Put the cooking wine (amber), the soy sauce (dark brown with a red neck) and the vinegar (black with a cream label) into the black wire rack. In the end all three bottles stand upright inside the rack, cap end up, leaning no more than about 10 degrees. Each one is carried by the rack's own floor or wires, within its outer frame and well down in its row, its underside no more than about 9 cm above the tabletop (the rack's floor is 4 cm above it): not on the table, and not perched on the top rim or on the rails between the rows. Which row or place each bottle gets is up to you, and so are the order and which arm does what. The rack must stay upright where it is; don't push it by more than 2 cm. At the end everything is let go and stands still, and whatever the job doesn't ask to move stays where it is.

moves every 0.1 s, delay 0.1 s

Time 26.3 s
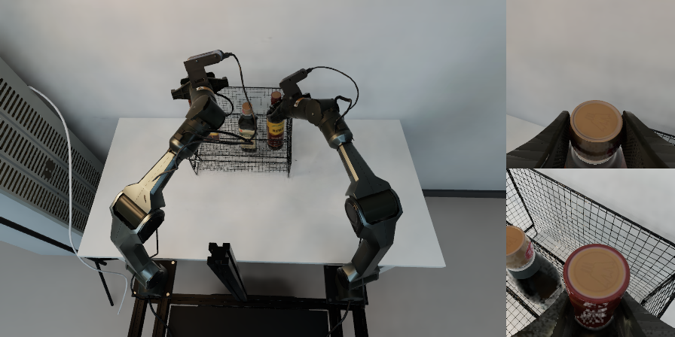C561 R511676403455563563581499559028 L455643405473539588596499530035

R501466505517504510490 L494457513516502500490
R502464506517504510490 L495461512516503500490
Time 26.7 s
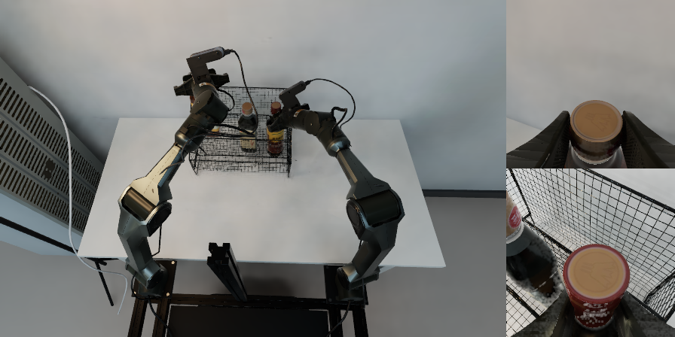C561 R511684402454562564581499559028 L454646410471538588595499531035

R502465508514504508490 L501488497515505500490
R502473507510504506490 L500490494515505500490
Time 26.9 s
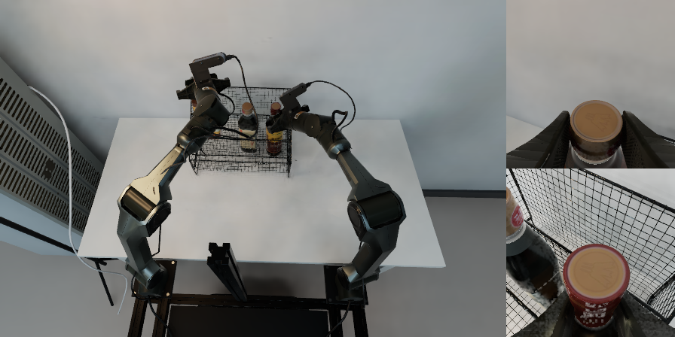C561 R511684402453560565581499558028 L454654410470539587595500532035

R502474507509503505490 L500474494516505499490
R503479506507503504490 L501473495516505499490
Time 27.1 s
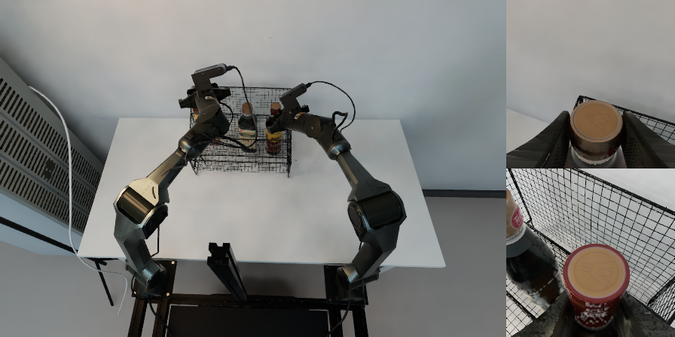C561 R511684403453559566581499559028 L453662410470540587595501532035

R502486505506503503490 L502476495516505499490
R503487505505503503490 L502474495516505499490
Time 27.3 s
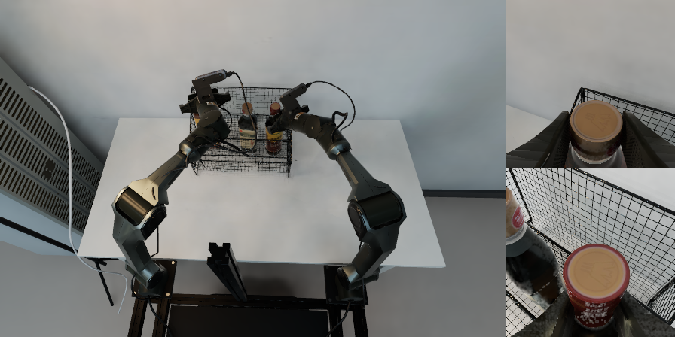C561 R511684403453559566581499559028 L453665409470538587595500533035

R502492505504503503490 L503475496515505500490
R502497504502502502490 L504475496514505500490
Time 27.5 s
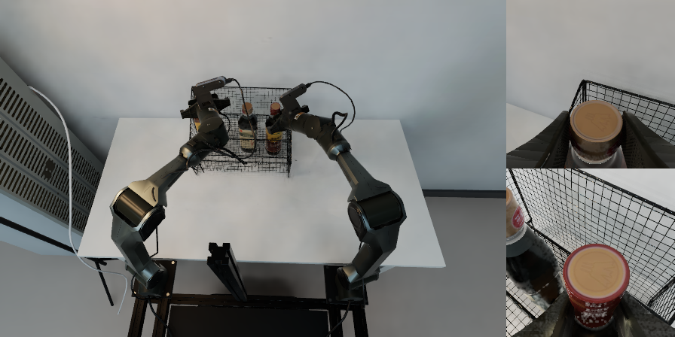C561 R511684403453559566581499559028 L452670409470538587594500533035

R503498503502502502538 L504471497514505499490
R503499502502502502538 L504469498513505499490
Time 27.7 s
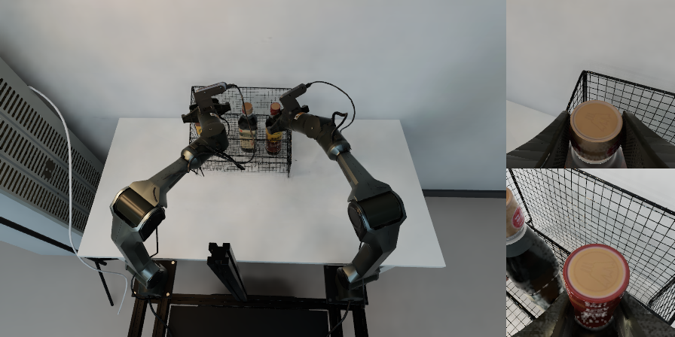C561 R511684403453559566581499559038 L452672408470537588595500532035

R507497496502502502526 L505473499511505499490
R511494489501502502506 L506481500508504500490
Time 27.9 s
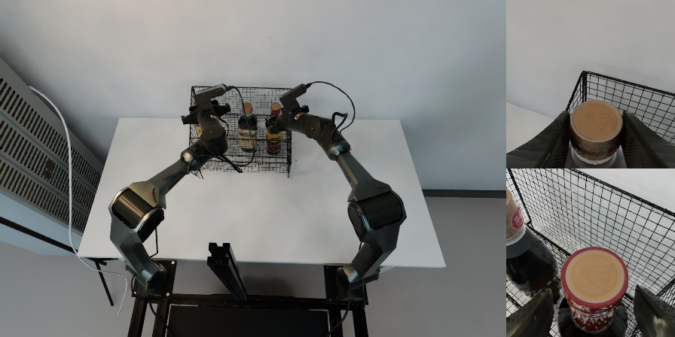C561 R511685402453559566581499559064 L452672408470535589595499532035

R518487479501503502500 L507485501506504500490
R523482472502504502500 L507490501504504499490
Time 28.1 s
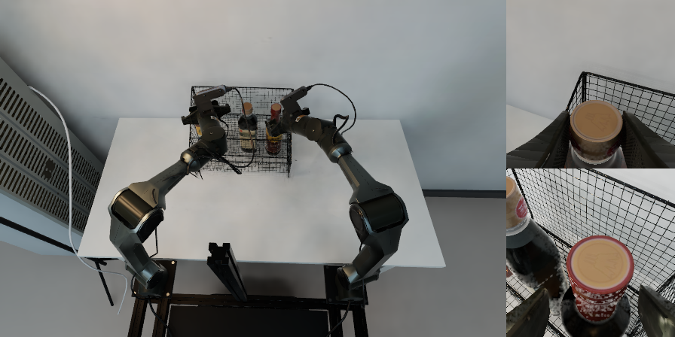C561 R513684399453559566581499558064 L452673408471534589595499532035

R521484474501504502500 L507491501504503499490
R521487472500504502500 L507494501503503499490
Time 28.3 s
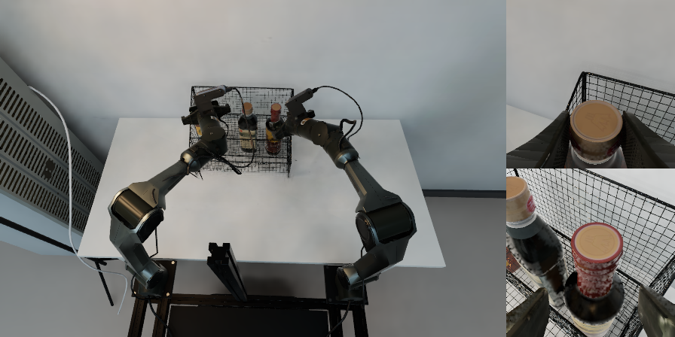C561 R516680394454557568582499557064 L452673408471534589595499532035

R523489469500505502500 L507498501503503499490
R521491472500505501500 L507499502502503499490
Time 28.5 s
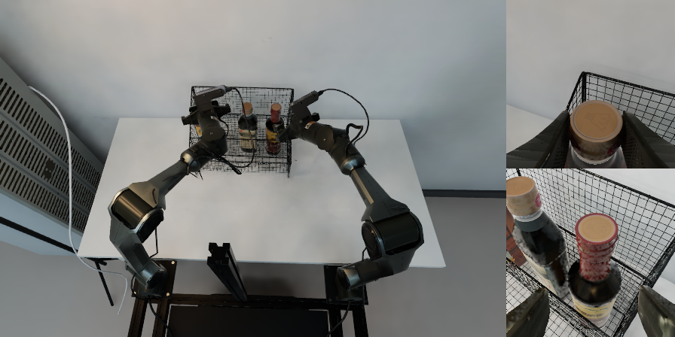C561 R519679389454557568583500556064 L452673408471534589595499532035

R518491476500504501500 L507500501502503499532
R516493479500504501500 L508501499502503499532
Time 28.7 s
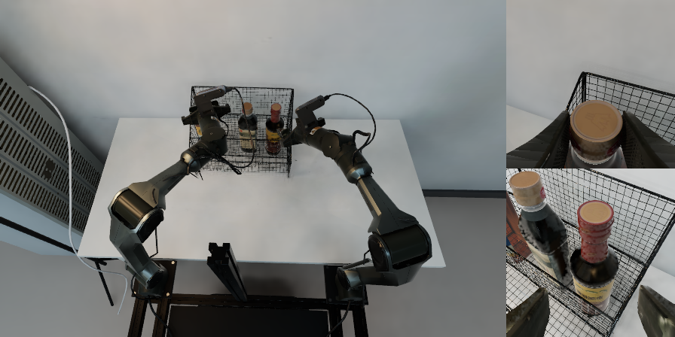C561 R521677385456557569584500554064 L452673408471534589595498532044

R512496486500503501500 L510499492501504500521
R507498493 L512495486501504501500
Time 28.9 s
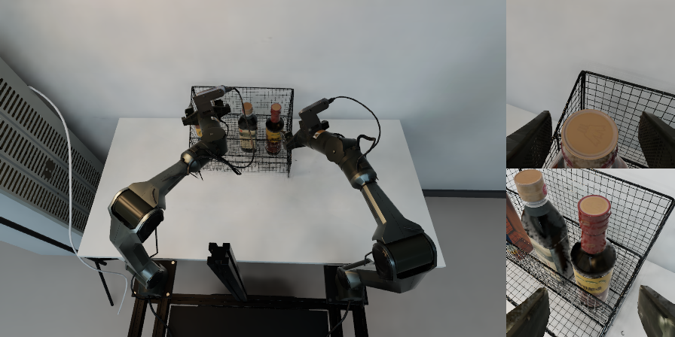C561 R523676382456557570585500553064 L453674408471535589595497532065

R505499498 L514488474501507502500
R504500499 L511482464502509502500
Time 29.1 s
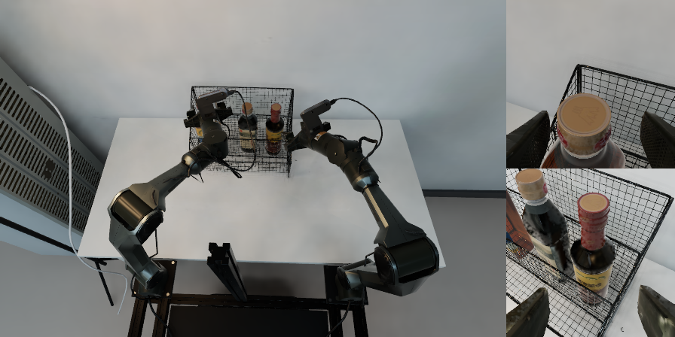C561 R523676382457557570585500553064 L455673404474535590596498529065

R504500499 L507483467501509503500
R504500499 L505485470501509503500
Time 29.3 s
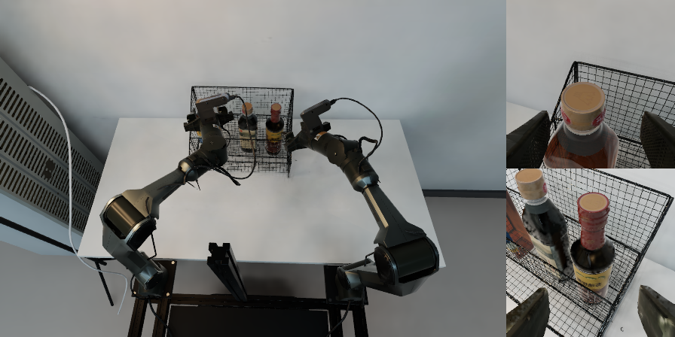C561 R523676382457557570585500553064 L457670398478534591597498524065

R504499499 L504488473501509503500
R504499499 L504490474501509502500
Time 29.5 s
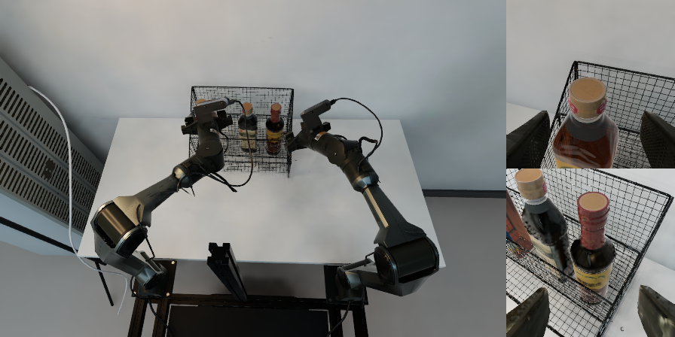C561 R523676382457557570585500553064 L456669394480534592598500521065

R503499499 L504491478501509502500
R503499499 L505492482501508501500
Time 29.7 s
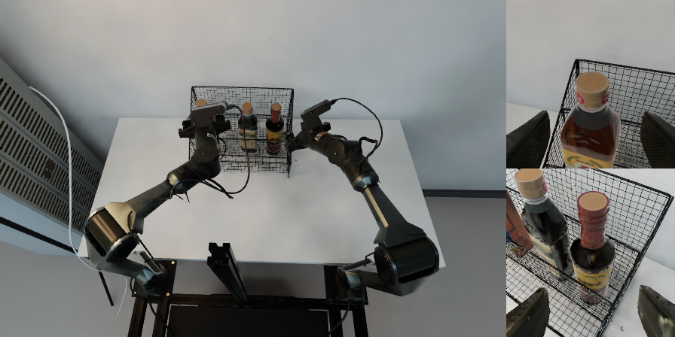C561 R523676382457557570585500553064 L456668390482534592598501519065

R504499499 L506494488501507501500
R503499499 L506494490502506501500
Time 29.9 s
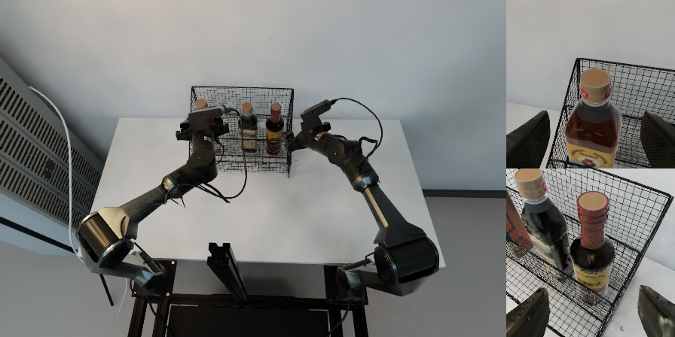C561 R523676382457557570585500553064 L455667388484534593599501517065

R503499499 L506495490502506501500
R503499499 L506495490502506501500
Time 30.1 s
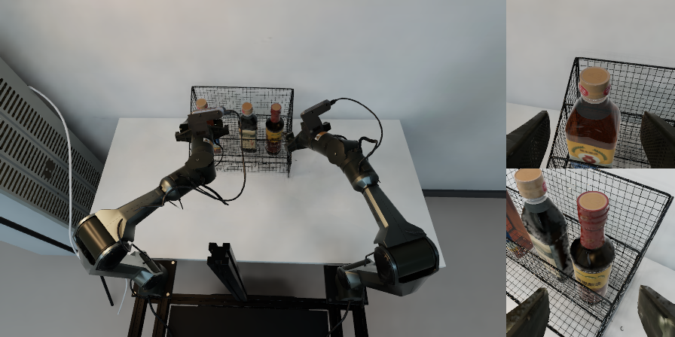C561 R523676382457557570585500553064 L456667387485534593599501515065

R503499499 L506493490502507501500
R503499499 L506493490502507501500
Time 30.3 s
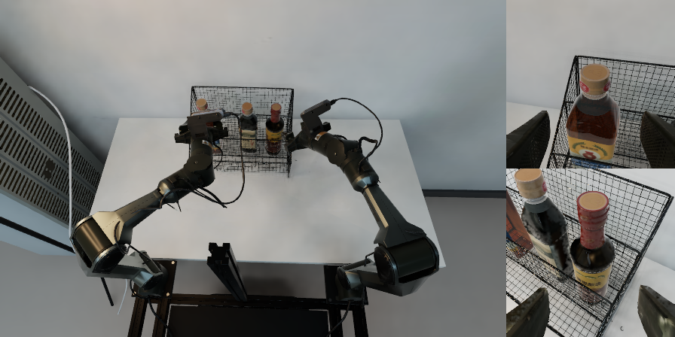C561 R523676382457557570585500553064 L456666385487534593599501514065

R503499499 L506493491502506501500
R503499499 L505495494501505501500
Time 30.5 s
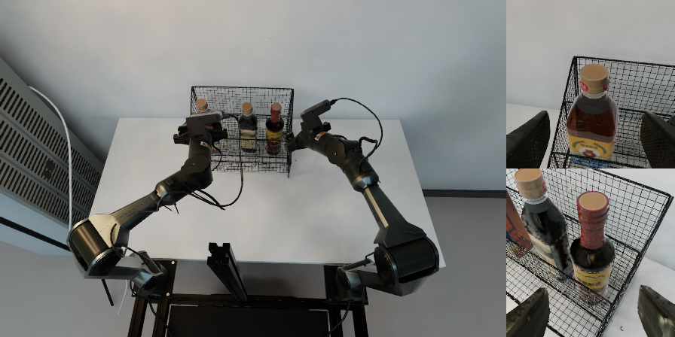C561 R523676382457558569585500553064 L456666384488534593599501512065

R503499499 L505497496501504501500
R502498500 L505497498501504501500
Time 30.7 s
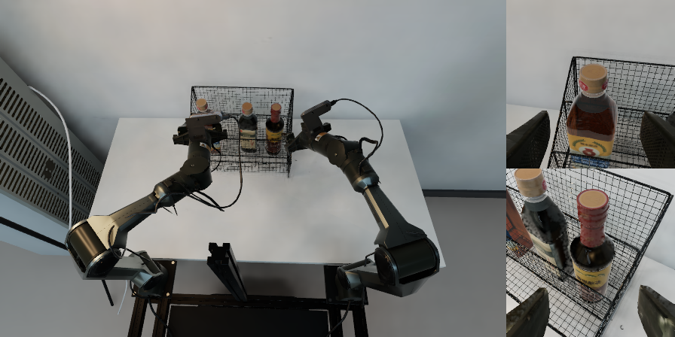C561 R524676381457558570585500553064 L456665384489534593599502512065

R501498501 L505497498501504501500
R501498501 L505497498502504500500
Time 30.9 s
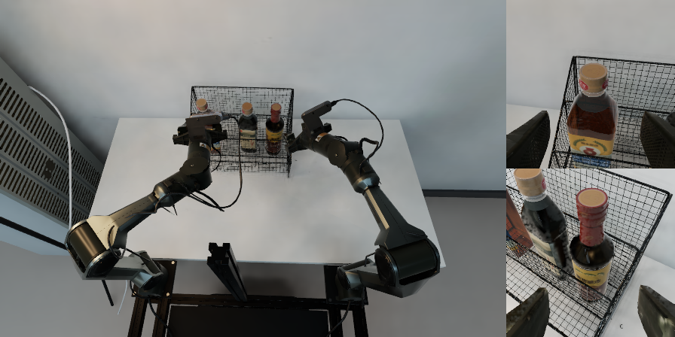C561 R524676381457558570585500552064 L456666384489534593599502511065

R501498501 L505497498502503500500
R501498501 L505497498502503500500
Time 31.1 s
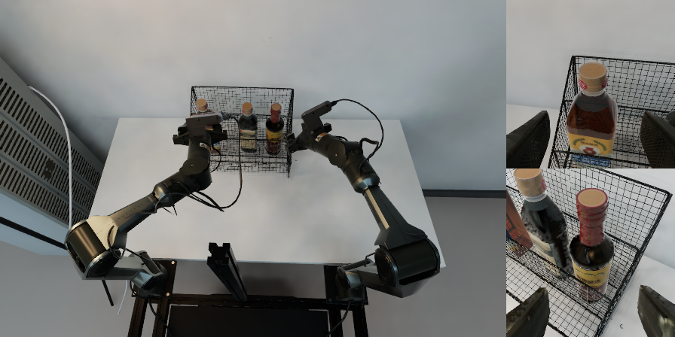C561 R524676381457558570585500552064 L456666383489534593599502511065

R501498501 L505496498502503500500
R501498502 L505496499502503500500
R501499501 L505496499502503500500
L505495499502503500500
L505496499502503500500
L505496499502503500500
R500498501 L505495499502504500500
L505495499502503500500
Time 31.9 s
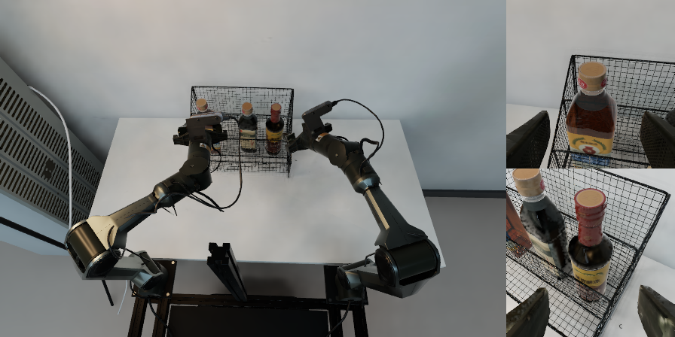C561 R524676381457557570585500552064 L456666383489534593599502511065

L505496499502503500500
L504496499502503500500
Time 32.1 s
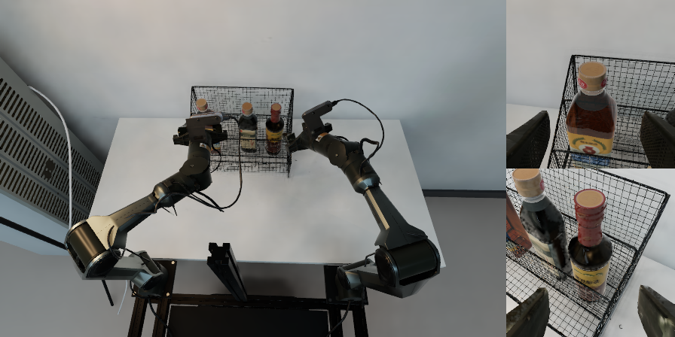C561 R524676381457557570585500552064 L456666383489534593599502511065

L505496499502503500500
L505496499502503500500
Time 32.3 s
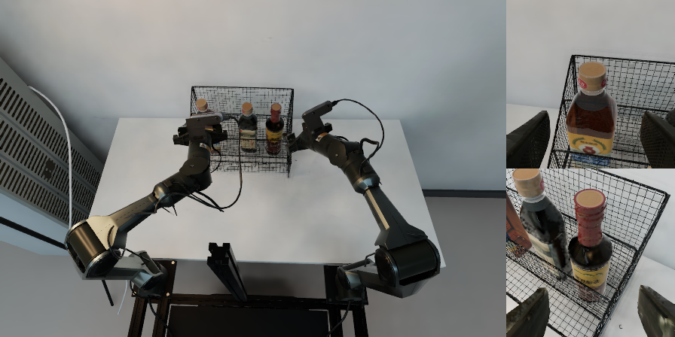C561 R524676381457557570585500552064 L456666383489534593599502511065

L504496499502503500500
L505496499502503500500
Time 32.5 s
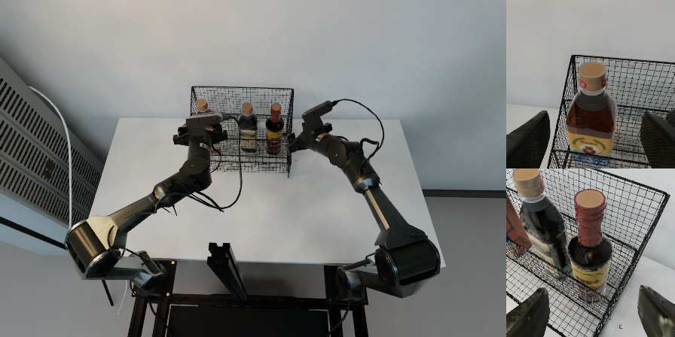C561 R524676381457557570585500552064 L456666383489534593599502511065

L504496499502503500500
L504495499502503500500
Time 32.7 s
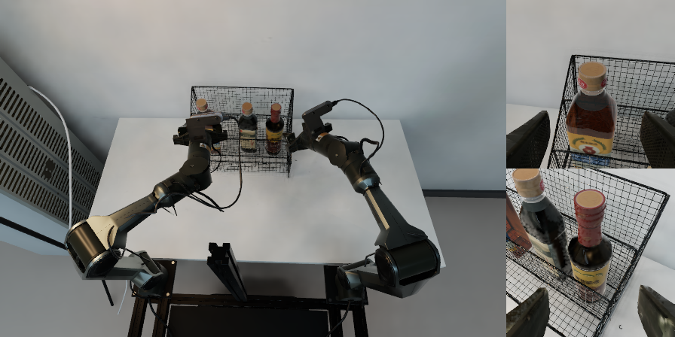C561 R524676381457557570585500552064 L456666383489534593599502511065

done
